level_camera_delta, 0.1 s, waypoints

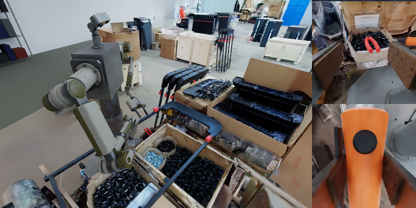R -231 937 707, -35 93 -15, -14 10 98, 36. L -107 804 1009, 52 46 -72, -80 -3 -60, 60. Camera 1002, 0 56 83, 100 0 0

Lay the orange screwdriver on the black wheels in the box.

R495490510504521509464 L500501500500500501498
